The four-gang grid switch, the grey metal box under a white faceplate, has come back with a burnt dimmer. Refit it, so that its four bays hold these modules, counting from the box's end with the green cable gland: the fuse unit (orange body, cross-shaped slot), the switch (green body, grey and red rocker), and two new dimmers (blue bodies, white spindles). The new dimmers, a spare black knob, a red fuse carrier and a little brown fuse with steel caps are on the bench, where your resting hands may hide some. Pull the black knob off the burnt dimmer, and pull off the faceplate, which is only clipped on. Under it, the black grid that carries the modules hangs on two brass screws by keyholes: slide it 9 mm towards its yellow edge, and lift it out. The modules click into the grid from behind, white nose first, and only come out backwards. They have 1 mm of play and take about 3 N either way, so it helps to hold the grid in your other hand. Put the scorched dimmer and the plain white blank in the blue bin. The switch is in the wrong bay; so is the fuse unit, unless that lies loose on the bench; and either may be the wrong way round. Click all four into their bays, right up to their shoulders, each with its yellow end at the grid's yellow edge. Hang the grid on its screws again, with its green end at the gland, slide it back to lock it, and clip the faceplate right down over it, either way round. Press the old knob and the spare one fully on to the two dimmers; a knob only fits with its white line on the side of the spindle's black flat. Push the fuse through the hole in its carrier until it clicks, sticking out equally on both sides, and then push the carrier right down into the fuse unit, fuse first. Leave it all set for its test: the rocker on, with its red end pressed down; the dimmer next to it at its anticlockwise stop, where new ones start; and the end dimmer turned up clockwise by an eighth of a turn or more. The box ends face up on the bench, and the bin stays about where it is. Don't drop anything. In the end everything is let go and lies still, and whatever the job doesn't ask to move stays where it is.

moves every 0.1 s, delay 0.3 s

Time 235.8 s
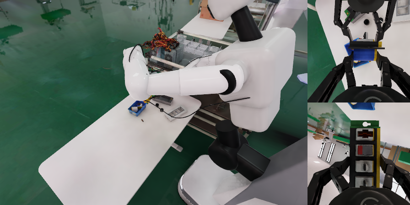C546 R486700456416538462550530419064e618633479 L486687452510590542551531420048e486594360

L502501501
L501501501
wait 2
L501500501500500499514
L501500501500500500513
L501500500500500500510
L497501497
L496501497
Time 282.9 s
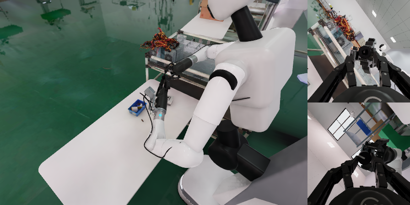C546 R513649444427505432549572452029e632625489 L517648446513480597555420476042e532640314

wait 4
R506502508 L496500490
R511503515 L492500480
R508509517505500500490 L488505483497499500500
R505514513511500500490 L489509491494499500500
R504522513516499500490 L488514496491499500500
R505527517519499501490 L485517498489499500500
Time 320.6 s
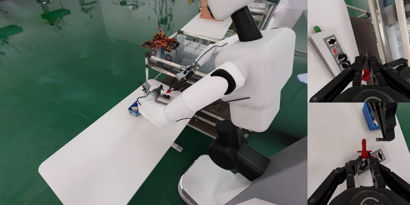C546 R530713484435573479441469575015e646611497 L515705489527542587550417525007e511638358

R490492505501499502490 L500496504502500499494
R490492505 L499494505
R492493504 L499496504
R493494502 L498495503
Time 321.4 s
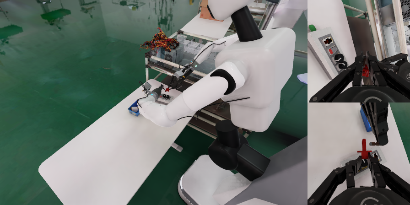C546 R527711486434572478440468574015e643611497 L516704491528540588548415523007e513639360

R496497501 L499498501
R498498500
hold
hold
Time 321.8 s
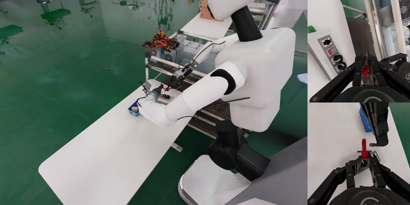C546 R526710487434572478441468574015e643611497 L516703491528539588548415522007e513639360

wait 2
R501501503502501502490
R502503505503503504490
R503504505502503502490
R502502504
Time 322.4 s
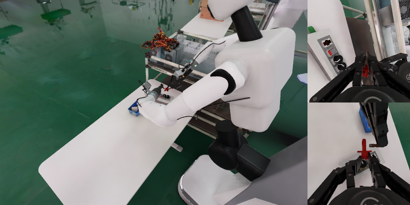C546 R526709487433571479441467574014e643611497 L516703491528539588548415522007e513639360

R499499503
R499500502
R499500502
R499500501
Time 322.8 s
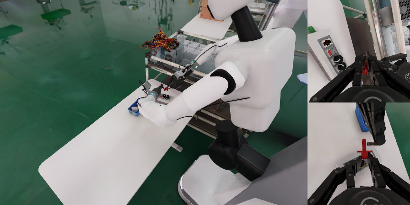C546 R526710489431570482444463574014e646612496 L516703491528539588548415522007e513639360

R498499502
R498499502
R497498503
R496498504
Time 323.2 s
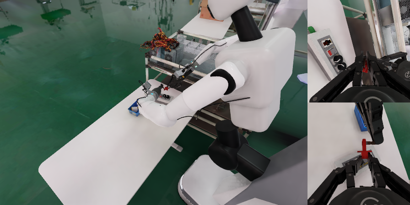C546 R525710490431570482444463574014e645612497 L516703491528539588548415522007e513639360

R496498505
R496498504
R496498504
R496498505
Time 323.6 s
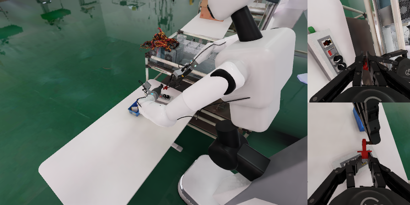C546 R524709491431570482444463574014e643612497 L516703491527539588548415522007e513639360

R498499502
hold
hold
hold
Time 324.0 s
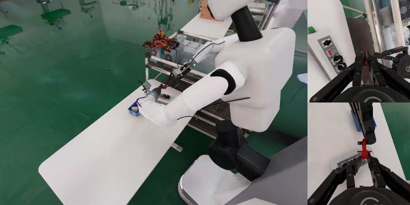C546 R523708493431570482444463574014e642612497 L516703491527539588548415522007e512639360

R500500500500500500508
hold
hold
hold
hold
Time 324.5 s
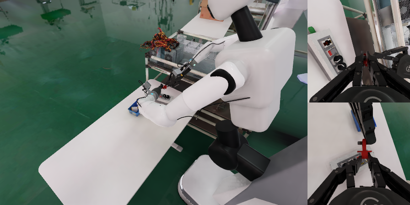C546 R523708493431570482444464574014e642612497 L516703491527539588548415522007e512639360

R500497499
R500495499
R500493499
R500493499
R499493498
R499493498
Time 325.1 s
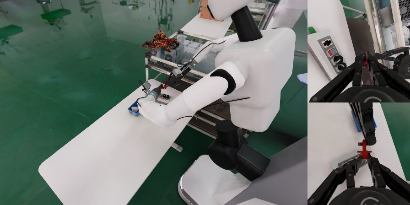C546 R523707492431570482444464574014e642611497 L516703491527539588548415522007e512639360

R498494498
R498494498
R498495498
R498497499
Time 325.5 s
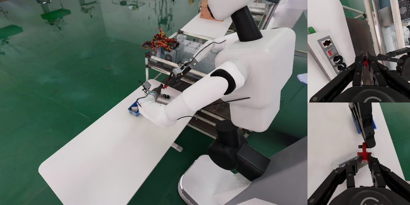C546 R523705491431570482444464574014e643610498 L516703491527539588548415522007e512639360

R499498501
hold
hold
hold
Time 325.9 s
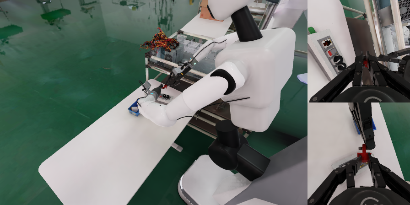C546 R522704490431570482444464574014e643609498 L516703491527539588548415522007e512639360

hold
R499499502500500501490
R498500503
R499500502
R499500502
R499500502
R499500502
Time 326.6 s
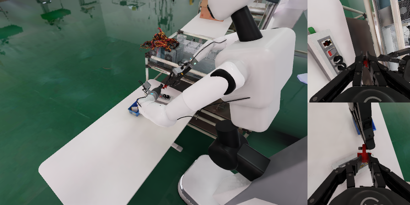C546 R522704490431570482444464574014e643609498 L516703491527539588548415522007e512639360

R499500502
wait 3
L501500500500501500516
L501500500500501500516
R499499501 L501500500500500500513
L501498502
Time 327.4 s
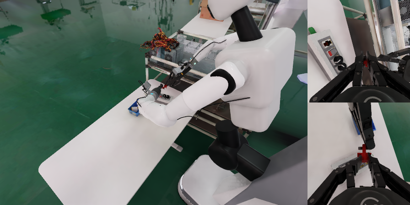C546 R522704490431570482444464574014e643610498 L515703491528539588548415522009e512639360

hold
R501501498
R501501498
hold
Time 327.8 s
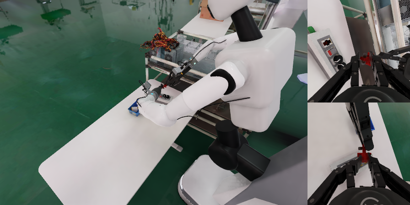C546 R522704491430570482444463574014e643610498 L516703491528539588548415522022e512639360

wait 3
L492495496
L485491492
R498504502502500498490 L479489490
R496508504504501497490 L479487491
R486511508510502496490 L481486490
R480516511514502494490 L481485489
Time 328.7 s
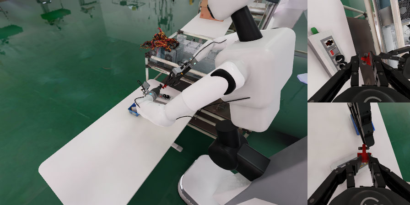C546 R522704491431570482444464575014e642609498 L513702489528540587549416523022e511638359

R476511509515499495490 L484487490
R477509507514499496490 L486488492
R487505503523481498490 L493492496
R495501498531462499490 L496494500
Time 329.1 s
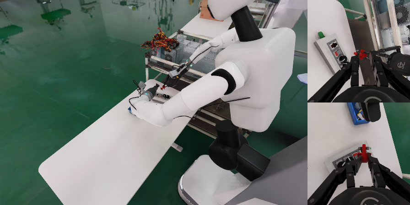C546 R518711495436577495446460574014e633604500 L506698484528540587549416523022e507635357

R498499501531460499490 L499496501
R497498502530461500490e493491501 L498497501
R497498501530461500490e494492500 L498497500
R499500502530462500490 L498497500
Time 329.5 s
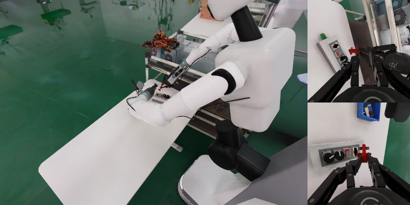C546 R514713496439579502425442532014e624599500 L504696483528540587549416523022e506633356

R498499502531460500490 L498498501
R498498500530460500490
R497497501530461500490
R497498500531460500490 L501498501
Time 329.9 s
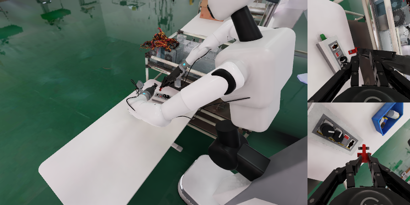C546 R515714496438579501428444459014e620595501 L504696483528539588549416523022e506633356

R492505503522477497490 L498495498
R487512506513496495490 L494493494
R485517505511502494490e479526488 L490492490
R488519505510502494490 L490493490
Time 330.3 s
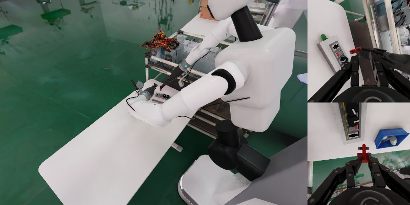C546 R514714498440580503466477409014e613591499 L504695483528539588548415522022e505633355

R491516503507501495490 L492495493501499500500
R493513501506500496490 L493496495
R496511501505500497490 L495500494
R497511500504500498490e492515491 L495501494
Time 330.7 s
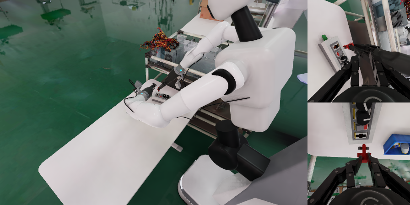C546 R509721500446583515462492408014e606598495 L501692480527538588549415522022e504632353

R497506501503501499490e497514494 L496500496
R499506501 L497499498
R499506501 L498500498
R499507501 L498501499
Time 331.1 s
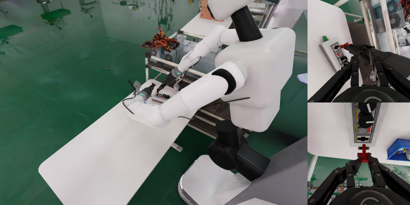C546 R508725501449584520461499408014e601602491 L499691478527538588548415522022e504631352

R498507499 L498501499
R498505499 L498501499
R498502500e503507499
Re503506499
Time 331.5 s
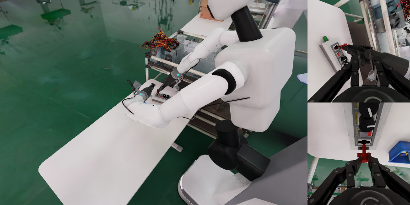C546 R509728501450584521461499408014e601605490 L499691478527538588548415522022e504631352

R501500502
R501500503
R500500502
hold
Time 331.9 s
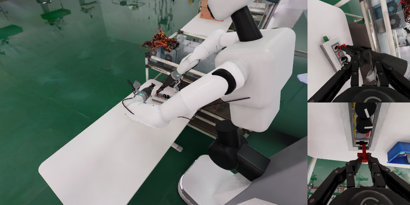C546 R508728500449584520461499408014e601607490 L499691478527538588548415522022e504631352

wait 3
R500503501
R500505501
R500505499
R499503497e505508499
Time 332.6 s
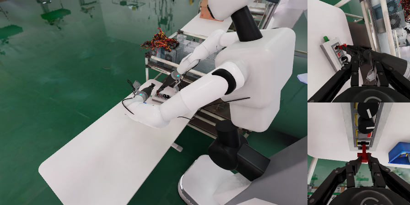C546 R508729501449584521461499408014e602607490 L499691478527538588548415522022e504631352

R498502498e505509499
R501503501
R502504502
R501504500
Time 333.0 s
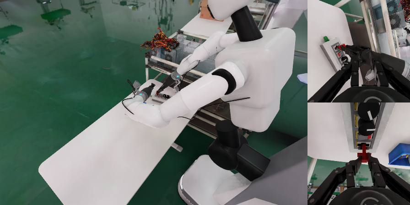C546 R508730501449584520462499408014e602609489 L499691478527538588548415522022e504631352

R499505499
R499507499
R500507499
R500506499
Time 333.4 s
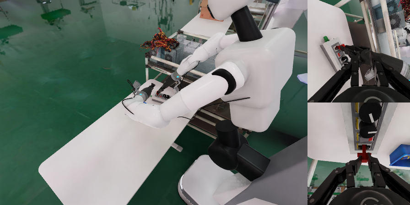C546 R508732501449584521461499408014e603611488 L499691478527538588548415522022e504631352

R500507499e504510497
R500507498e504510497
R501507499
R500507500
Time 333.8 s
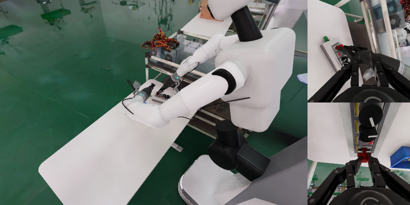C546 R508734501449584521461499408014e603613487 L499691478527538588548415522022e504631352

R500506499
R501505497
R502505496
R501504497
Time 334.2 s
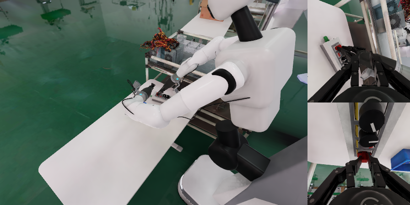C546 R508737502449584521461499408014e603616486 L499691478527538588548415522022e504631352

R502504496
R500500500
hold
hold
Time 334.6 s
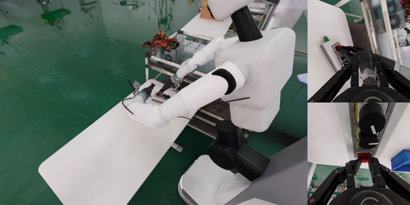C546 R508737502449583521461499408014e603616486 L499691478527538588548415522022e504631352

hold
hold
R499500498
R499500496
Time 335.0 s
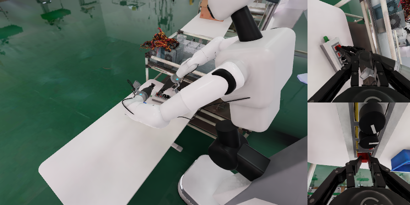C546 R508737502449584521461499408014e603616486 L499691478527538588548415522022e504631352

R499500497
R499500498
R499500498500500501514
R499500498500500501513
R500500498500500500510
hold
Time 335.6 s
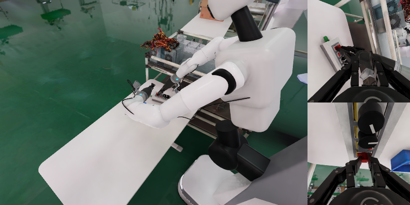C546 R508737501449584521461499408015e603616485 L499691478527538588548415522022e504631352

hold
hold
hold
hold
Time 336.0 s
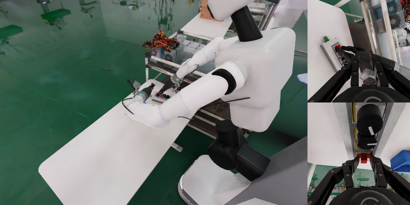C546 R508737501449584521461499408025e603617485 L499691478527538588548415522022e504631352

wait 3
R500490500
R500480500
R510470506498498497500
R522468508496497494500
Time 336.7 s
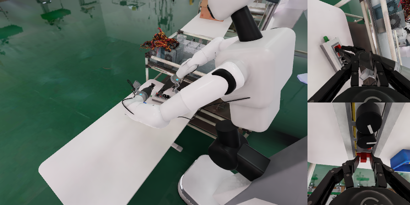C546 R508737500449584521461499408025e603615486 L499691478527538588548415522022e504631352

R528468513497500496500e521469523
R530471509497502499500e529479520
R520484506
R508494507
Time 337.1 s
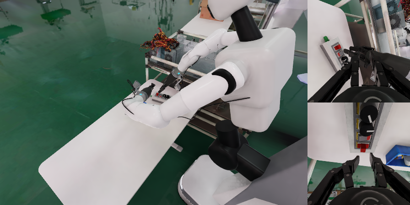C546 R512725500452586516465498407025e605605492 L499691478527538588548415522022e504631352

R501499502
hold
R500500502
R500499502
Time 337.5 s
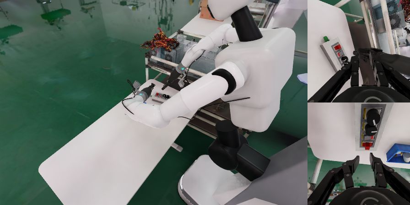C546 R519720502453587515463496407025e612601497 L499691478527538588548415522022e504631352

hold
hold
hold
hold
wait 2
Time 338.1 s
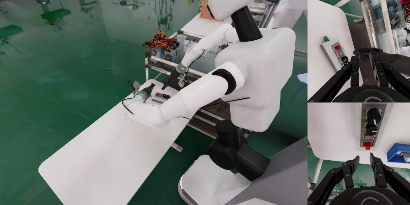C546 R519720502453587515463496407025e612600497 L499691478527538588548415522022e504631352

hold
hold
hold
hold
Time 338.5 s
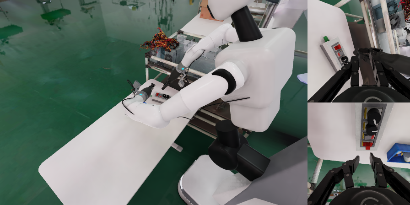C546 R519720502453587515463496407025e612600497 L499691478527538588548415522022e504631352

hold
hold
hold
hold
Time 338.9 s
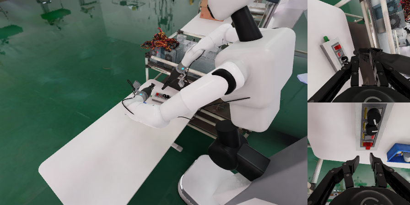C546 R519720502453587515463496407025e612600497 L499691478527538588548415522022e504631352

done
